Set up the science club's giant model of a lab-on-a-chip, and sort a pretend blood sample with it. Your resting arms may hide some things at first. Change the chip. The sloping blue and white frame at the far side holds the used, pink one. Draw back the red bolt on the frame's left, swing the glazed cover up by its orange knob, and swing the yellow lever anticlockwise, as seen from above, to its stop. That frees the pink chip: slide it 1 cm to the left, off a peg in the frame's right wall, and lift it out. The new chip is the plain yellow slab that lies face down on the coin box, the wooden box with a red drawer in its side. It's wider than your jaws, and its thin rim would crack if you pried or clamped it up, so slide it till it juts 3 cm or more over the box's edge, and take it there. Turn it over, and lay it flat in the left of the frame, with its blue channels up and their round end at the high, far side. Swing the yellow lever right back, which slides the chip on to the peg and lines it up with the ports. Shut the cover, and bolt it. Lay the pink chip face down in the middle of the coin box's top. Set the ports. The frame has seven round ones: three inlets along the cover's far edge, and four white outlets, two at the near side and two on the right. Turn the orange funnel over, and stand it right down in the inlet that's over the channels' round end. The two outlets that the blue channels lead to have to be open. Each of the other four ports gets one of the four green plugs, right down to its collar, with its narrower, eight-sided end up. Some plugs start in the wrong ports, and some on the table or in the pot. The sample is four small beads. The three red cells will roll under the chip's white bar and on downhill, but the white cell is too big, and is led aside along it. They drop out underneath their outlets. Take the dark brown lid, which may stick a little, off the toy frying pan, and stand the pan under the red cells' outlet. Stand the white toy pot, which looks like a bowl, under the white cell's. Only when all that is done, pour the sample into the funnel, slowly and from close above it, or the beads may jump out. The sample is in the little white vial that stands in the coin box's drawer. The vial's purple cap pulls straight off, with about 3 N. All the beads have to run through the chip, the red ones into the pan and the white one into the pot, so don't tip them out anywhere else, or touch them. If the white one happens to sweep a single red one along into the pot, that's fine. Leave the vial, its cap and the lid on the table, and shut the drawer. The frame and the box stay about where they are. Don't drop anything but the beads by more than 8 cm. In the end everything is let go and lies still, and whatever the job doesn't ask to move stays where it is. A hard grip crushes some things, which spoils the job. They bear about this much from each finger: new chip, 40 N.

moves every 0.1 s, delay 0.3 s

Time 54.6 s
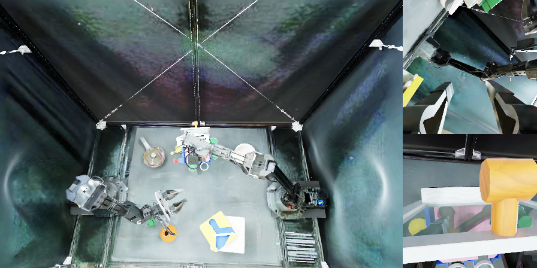C566 R488769359511593536599488502057 L478767290592492539469425559045

R497506498
R498505497
R498504497
R498505497
R498504497
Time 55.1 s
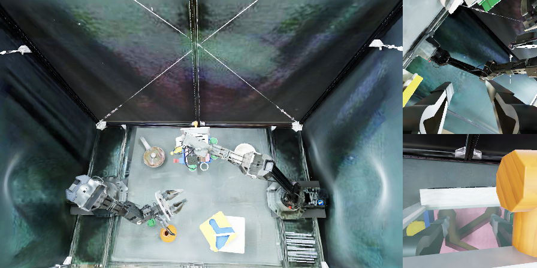C566 R488770359511592536599488501057 L478767290592492539468426559045

R498504497
R499503498
R498503497
R499504498
R498503498
R499504497
R499503497
R499503497
R499503497
R499502497
R499502497
R499502497
R499502497
R499503498
R498501497
R499502498
R499502498
R499502499
R499502499
R499505499
R499508500
R498507501500499499500
R499509502
R498509501
R498507503
R499509503
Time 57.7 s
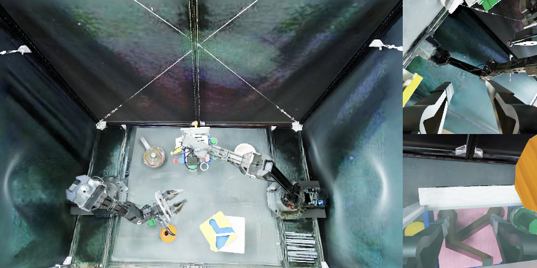C566 R487773359512592536599487502057 L478767290592492539468426559045

R499510503
R501508503
R501507502
R501506503
R501505503
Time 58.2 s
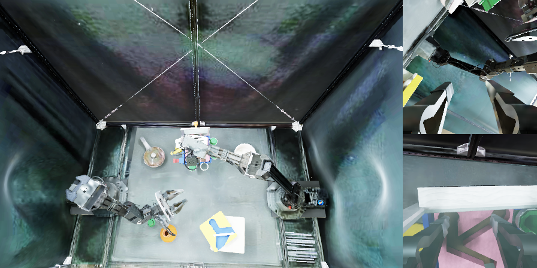C566 R486776360511592537599487503057 L478767290592492539468426559045

R502505503
R506505503
R508504503
R507502503
R507502504500500501500
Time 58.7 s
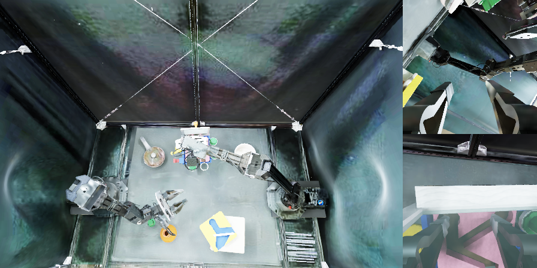C566 R487778360512592537599486503057 L478767290592492539468426559045

R508503504499500502500
R507506506499499506500
R505505506499498511500
R505507507499499510500
R505509507499500507500
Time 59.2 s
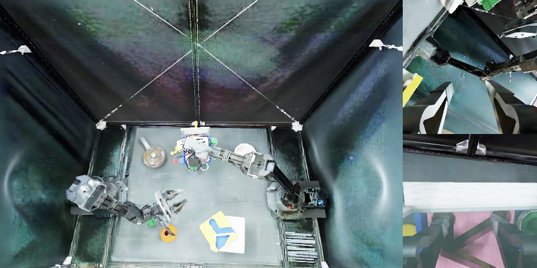C566 R488779360508592537599489505057 L478767290592492539468426559045

R505508507499501503500
R500500500500500500500
R500500500500500500500
hold
hold
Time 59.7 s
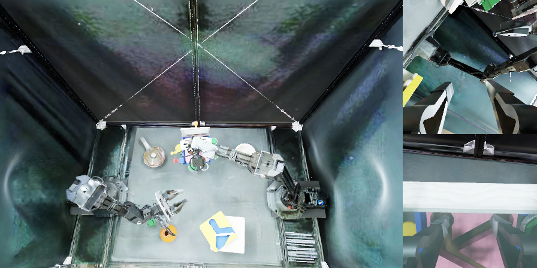C566 R488780360497593537600499508057 L478767290592492539468426559045

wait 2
R501501503
R502500504499502500500
R502499506
R503498508499503500500
R502498508
R502498507
R501498506
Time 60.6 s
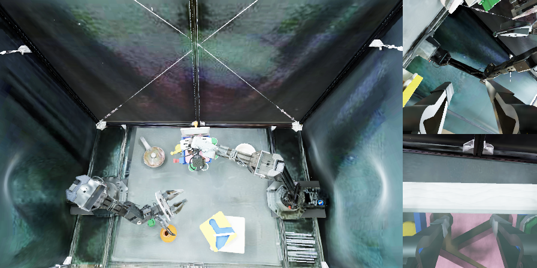C566 R488780360498593536600499508057 L478767290592492539468426559045

R500499506
R501499506
R501498506
R500499506
R501499507
R501499506
R501499506
R501498506
R501499505
R501499505
R501499506
R501499506
R500499506
R501498506
R501499505
R501498506
R501499505
R501499506
R501499505
R501498506
R501498506
R501498506
R501497507
R501495508
R501495506
R500496504
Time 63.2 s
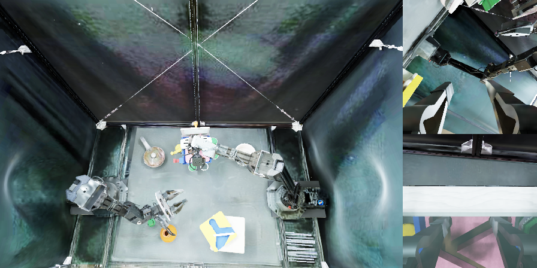C566 R489779361498593536600499506057 L478767290592492539468426559045

R499497502
R499497502
R499497502
R499497502
R498497501
R499498502
R499497502
R499497502
R499498501
R499498502
R499498502
R499498502
R499498502
R500499502
hold
R500498502
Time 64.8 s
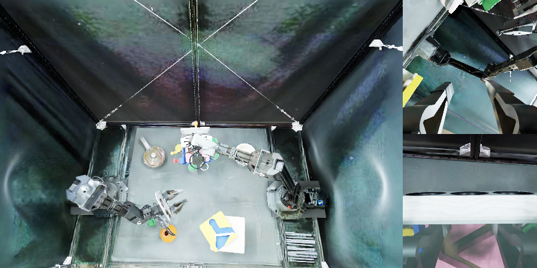C566 R489779362499593536600499505057 L478767290592492539468426559045

R500499502
R500498501
R499498501
R500498501
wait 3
R500499501500500501478
R500499501500500501478
R501499502500500500482
R500499502500500500483
R501499503500500500483
R500500501
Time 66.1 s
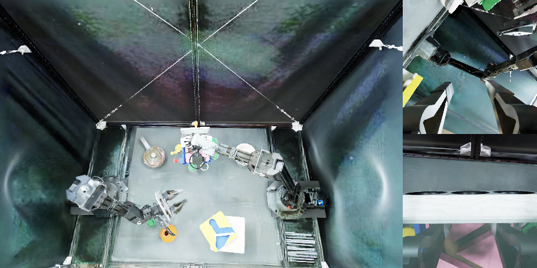C566 R489779362498594535600500506053 L478767290592492539468426559045

R499501501
R497500500
R495501499
R494500499
R493501499
R494501499
R494500499
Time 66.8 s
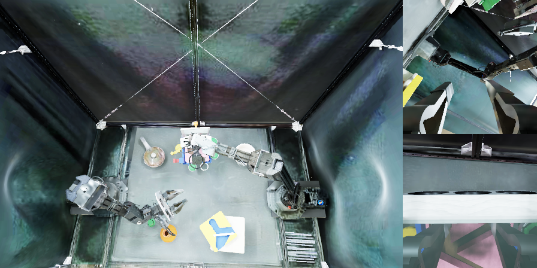C566 R488779362498594535600500506053 L478767290592492539468426559045

R496501499
R497501500
R497500500
R497501500
R497500500
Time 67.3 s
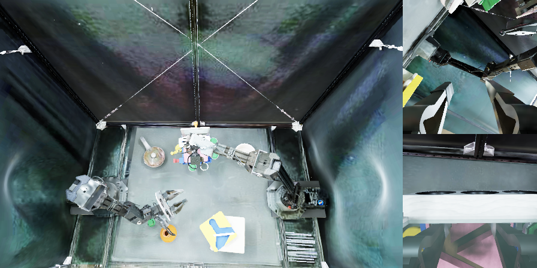C566 R487779362499594535600499506053 L478767290592492539468426559045

R497501500
R497501500
R497501500
R497500500
R497500500
R497501499
R497500499
R497500499
R498500500
R499501500
R500500500
R500499500
R500498499
R499496499
R500495499
R500491497
R500489497
R500485496
R500483496
R499480494
R500477493
R500476493
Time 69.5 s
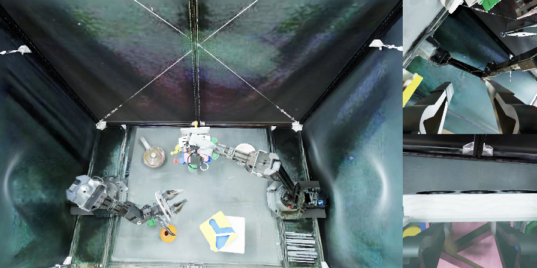C566 R487778361500594534600498505053 L478767290592492539468426559045

R500476493
R499482494
R498488494
R498491494
R498492494
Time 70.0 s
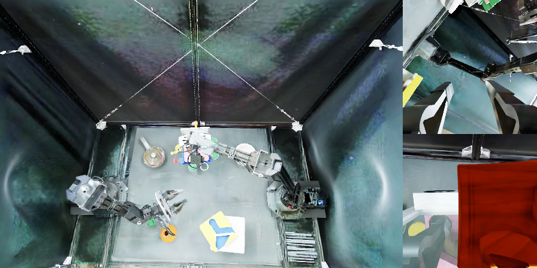C566 R488772361500594535600499505053 L478767290592492539468426559045

R498492494
R498491494
R498492494
R498492494
R499494496
R498497495
R498500496
R499500497
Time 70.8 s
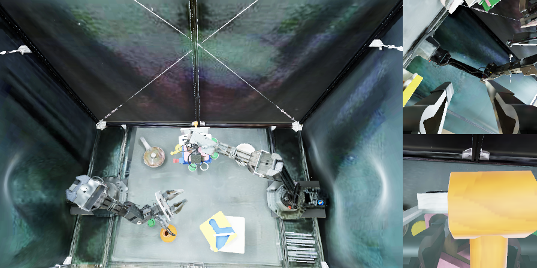C566 R488770360498593536600500505053 L478767290592492539468426559045

hold
hold
R500495498 L502496503504496503511
R499491496 L504491506509493506511
R499483494 L508483509514489511507
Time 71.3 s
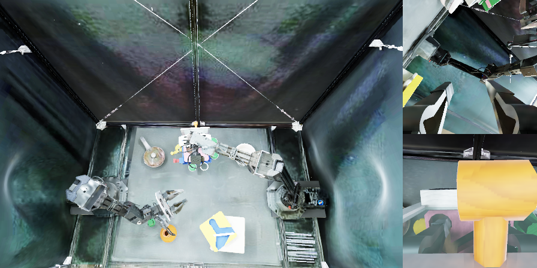C566 R487770360498593536600500505053 L478767290592492539468426559045

R498478492 L511476511517486514500
R499473491 L513471514520484517500
R499470490 L514468515522482518500
R505473488500503501490 L512471515520483517500
R510478486500505501490 L511475516517484516500
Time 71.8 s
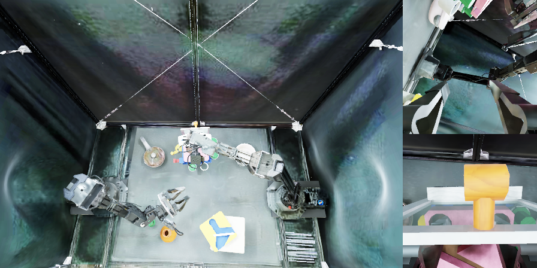C566 R487763358499593535600499505053 L481762294585498553478407531056

R521485482499510502490 L508484515512487512500
R532491477499514502490 L506494511509490508500
R544500470498521503490 L504500507504494504500
R550505465497526503490 L502503505501497501500
R551507460496534504490 L502502504
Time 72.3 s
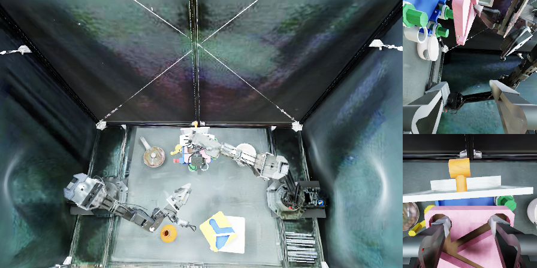C566 R494753351500594535600503494053 L485754298572500569499400502056

R549510458495541505490 L502499504
R540510457494547506490 L501498504
R533510456494551506490 L501498504
R526509456493554506490 L501498503
R522508456493555506490 L501498503
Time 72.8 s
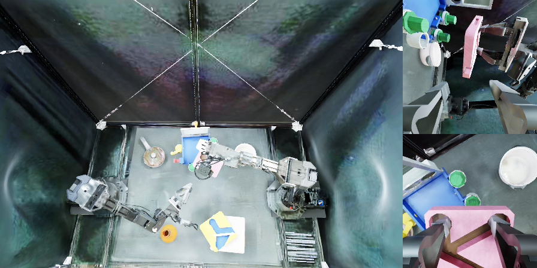C566 R514752334507595529580512441053 L485755299571501570501400500056

R519508458493555506490 L501498503
R517508459493555506490 L501498503
R504508462493555506490 L501498503
R492508467493555506490 L502497503
R475508476494548506490 L502498501
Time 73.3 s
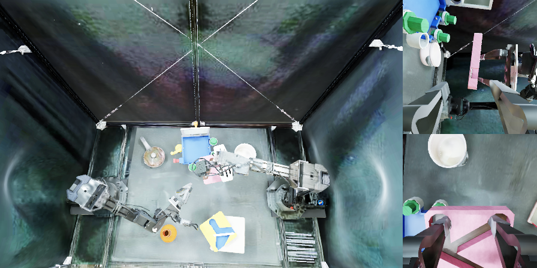C566 R524752316511599512503512401053 L485755299571501570501400500056

R463509484494543505490
R461512492496531503490
R466515496497521502490
R478515498498510500490
R488515499499504499490
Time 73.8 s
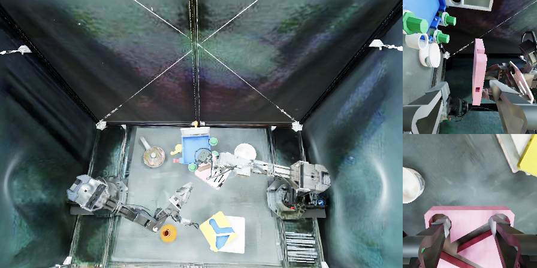C566 R515752306504600499435501424053 L486755300571501571500400500056

R493513499
R495511499
R496511500
R497510500
R497510500
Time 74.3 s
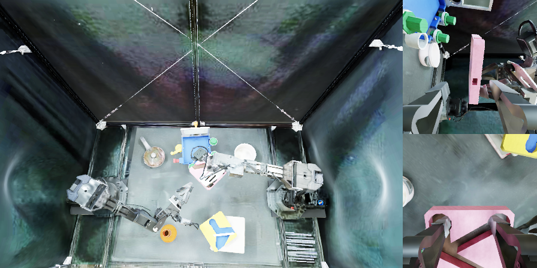C566 R511754306501600497429499430053 L486755300571500571500400501056

R497510500
R497510500
R497510500
R497510500
R498507499
R499505500
R499504500
R499503500
R499503500
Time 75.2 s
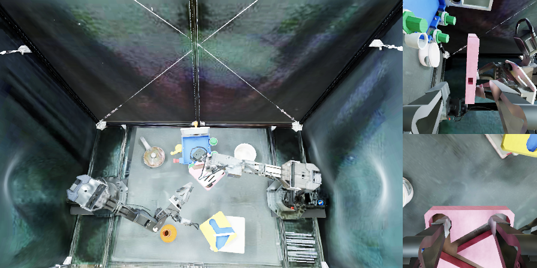C566 R510756306503600497428500430053 L486755299571500571500400501056

R499504500
R499503500
R499503500
R499503500
R499503500
R499503499
R499503500
R499503500
R499503500
R500503500
hold
R499502500 L501500503
L503499505
L507499507501501500500
R500503499 L510499508
L512500510501502501500
L512500510
L513500510
L513501511
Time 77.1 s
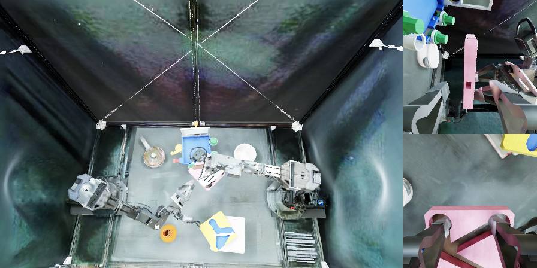C566 R510756306503600497428500430053 L489754303571500570500400500056

L513500510
L512500510
L510501508
L509500506
L505500503
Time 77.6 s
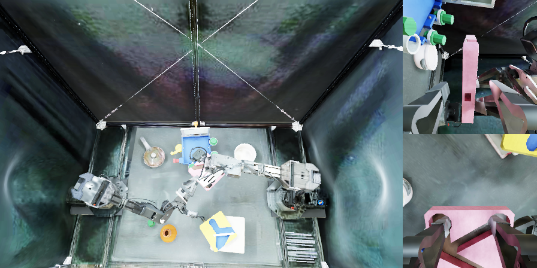C566 R510756305503600497428500430053 L494754308572501570500400501056

L503500500
hold
hold
hold
hold
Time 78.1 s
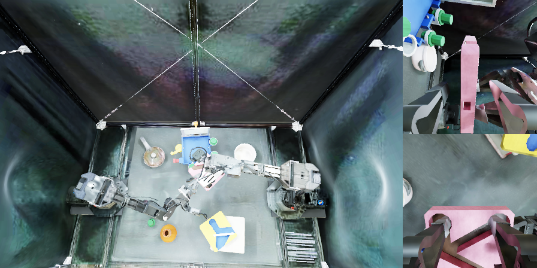C566 R510757305503600497428500430053 L496754309572501570501400500056

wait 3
L500499500501501500460
L500500500500501500460
L499500500500500500465
L499501501500500500484
L498500501500500500490
L498500501500499500490
L499500501500500500490
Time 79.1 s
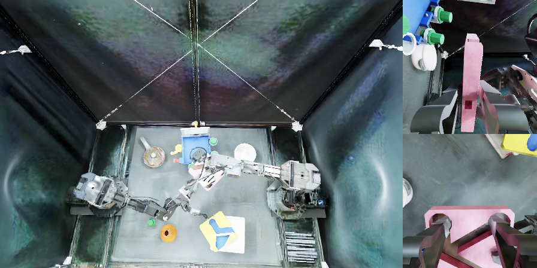C566 R510757305503600497428500430052 L496754309572500569501400500018

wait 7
L498500501
hold
hold
hold
hold
hold
L499500502
hold
hold
hold
hold
hold
R500500501500501500514
R500499501500501500507
R500500500500500500505
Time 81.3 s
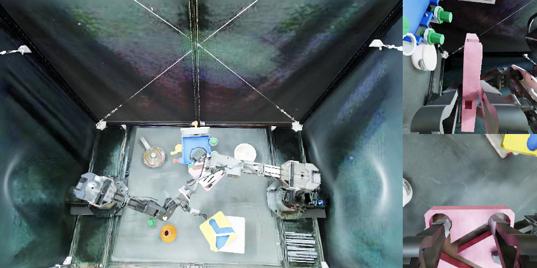C566 R510757305503600497428500430052 L496755309573500569501400499018

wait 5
R500495500
R499490500
R499482500
R497478500
R497479501
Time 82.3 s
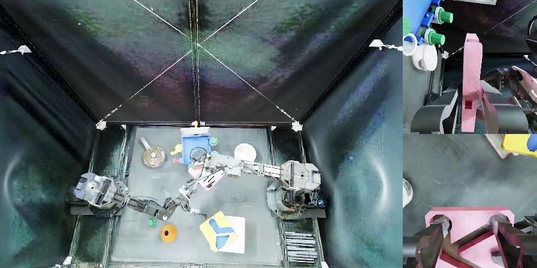C566 R510756305504600497428501430057 L496754309573500569501400500018

R497482501 L500501498
R498494489500495501500 L489502494501502502490
R499505478500490501500 L478504491502504504490
R501516458500482502500 L460507483503508507490
R504521444500476502500 L448510477504511509490
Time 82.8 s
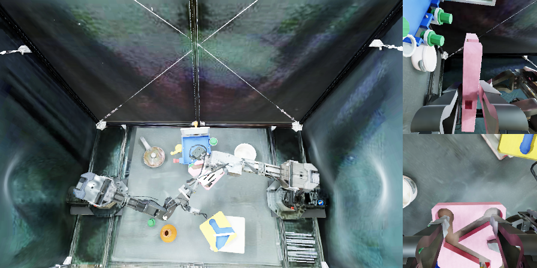C566 R510749305504600497429501430057 L495755310572501569502400500018

R507526435501471502500 L438511473504515509490
R508529432501470502500 L434513473505517509490
R508529431501469503500 L435512471503521506490
R508530432501469503500 L438512468501523504490
R508528434501470503500 L448509466491524498490
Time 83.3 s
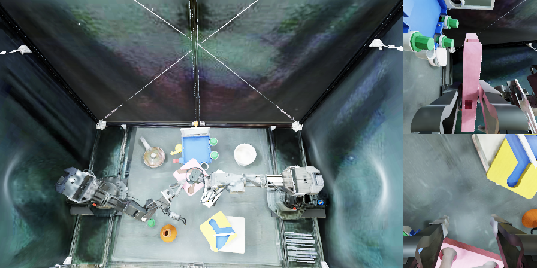C566 R511759282504600498457500410057 L473757302582506557511401494018

R508529436501471502500 L458508465482524494490
R507527447501476501500 L471505467468520491490
R506523457501481500500 L480503468458518490490
R503514477501489500500 L487502470451515491490
R501507491500495500500 L490500471448513493490
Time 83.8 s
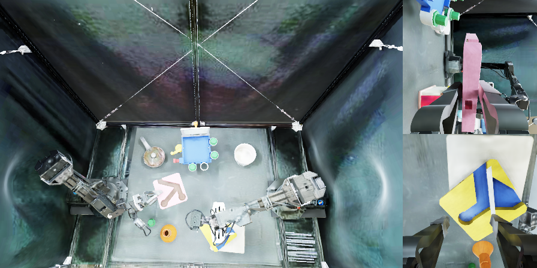C566 R515771254500600500501500400057 L451757289596506526503401513018

R499503498 L493500472447512496490
R499503500 L494499471446512498490
R499502501 L496499470446511500490
R500502501 L498498470446510501490
R500502501 L500497469446509504490
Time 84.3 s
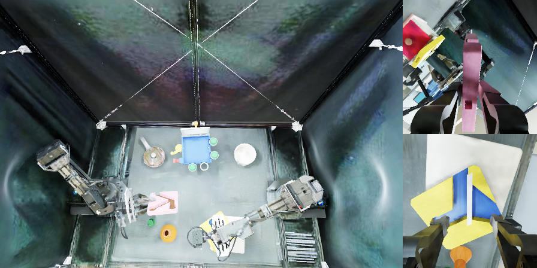C566 R515773248500600500510500401057 L446754278600503503498447584018

R500502501 L501494469446509505490
L502491468445509506490
L502490468445509507490
L502490469445509509490
L501490470446509510490
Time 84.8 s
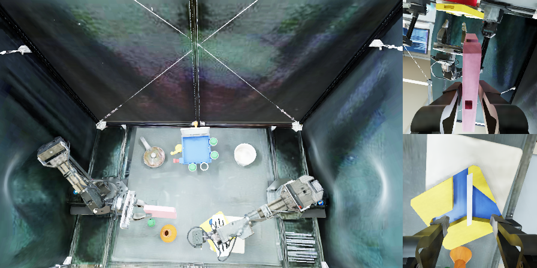C566 R516774248500600500510500401057 L445751268599501489510536593018

L500491473449509511490
L498491476451509512490
L498493480461508511490
L499495484470506509490
L501498488485504505490
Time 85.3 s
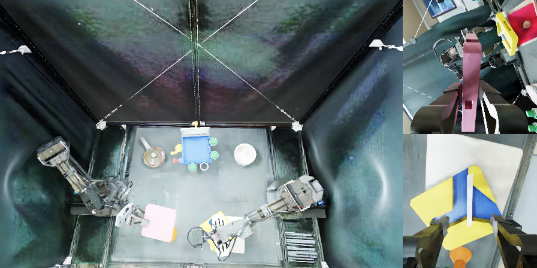C566 R516774248500600500510500401057 L445745259597499477507596526018

L502500491496502502490
L502502492
L502503493503501501490
L502503493503501501490
L502503493503502501490
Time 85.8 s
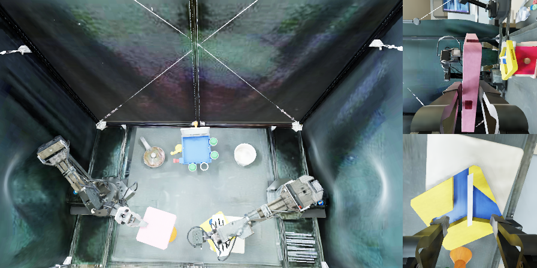C566 R516774248500600500510500401057 L444743256596498472501600498018

L503503493503501501490
L503503493503501501490
L503504493503501501490
L502504493503501501490
L502504493503501501490
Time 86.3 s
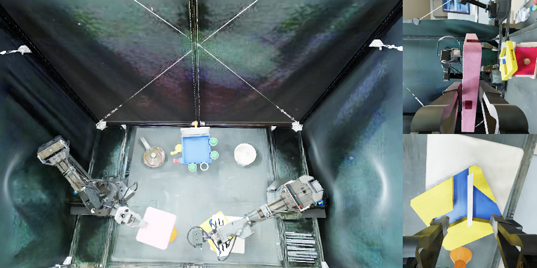C566 R516774248500600500510500401057 L444743256596498472501600497018

L502504493503501501490
L503504494504501500490
L503504494504501500490
L503504494503501501490
L502505494503501501490
L503506494503501501490
L503505494503501501490
L502506494504500501490
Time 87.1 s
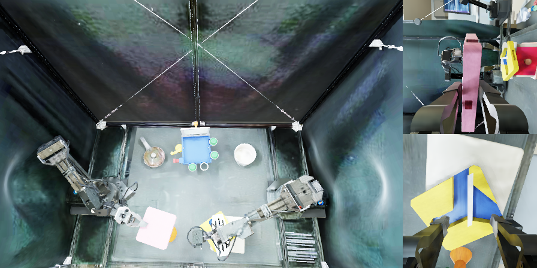C566 R516774248500600500510500401057 L444743256596498472501600497018

L502506494504501501490
L502506494504501501490
L502506493504501501490
L502506493504501502490
L502506493504501501490
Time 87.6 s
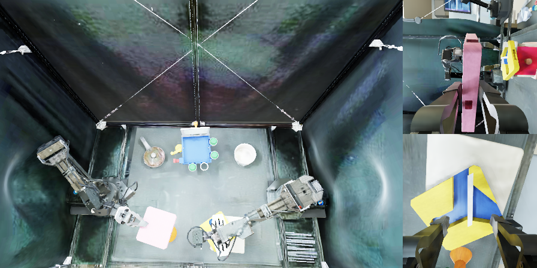C566 R516774248500600500510500401057 L444742256596498472502600497018

L502506493504501501490
L502505493504501501490
L502505493503501501490
L502505493503501501490
L502505492504502501490
R500500500500500500464 L502505492504502501490
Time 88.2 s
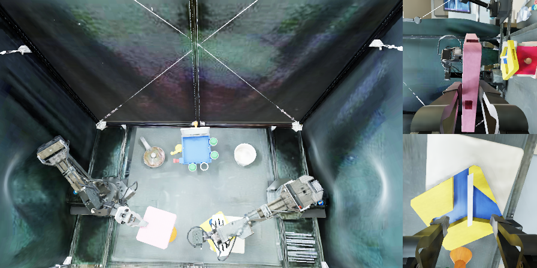C566 R516774248500600500510500401057 L444743257596498473501600497018

R500500500500500500464 L502505492504501501490
R500500500500500500477 L502506493503501501490
R499500500500500500495 L502504493503501501490
L502505493504501501490
L502505493504501501490
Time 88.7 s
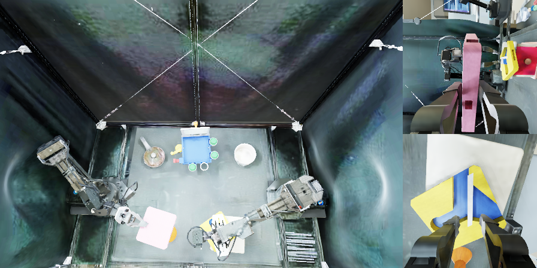C566 R516774248500600500510500401022 L444743257596498473501600497018

L502505493504501501490
R500503500 L502505492504501501490
R500505500 L502505492504501501490
R500509500 L502505492504502501490
R501512501 L502504492504502501490
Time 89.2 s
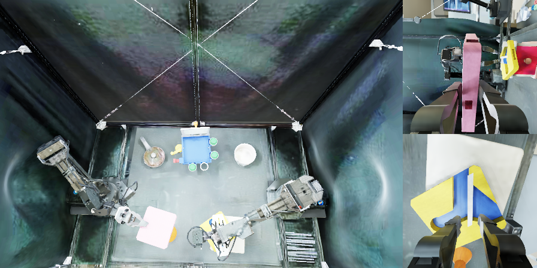C566 R516774248500600500510500401022 L444743257596498473501600497018

R501514500 L502505492504502501490
R501515501 L502505493504501501490
R501514501 L502504494503501501490
R502513501 L503504494503501501490
R501511501 L502504494503501500490
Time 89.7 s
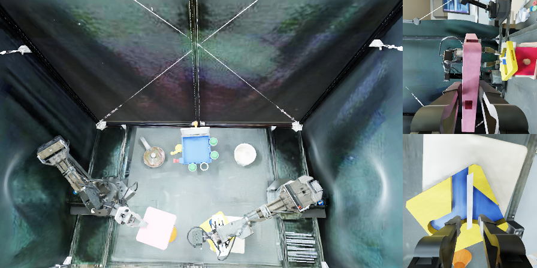C566 R515778248500600500510500401022 L444743256596499472501600497018

R502509500 L502504494503501500490
R502506501 L503505494504500501490
R501504501 L502506493504501501490
R502504500 L502505493504501501490
R501504500 L502505493504501501490
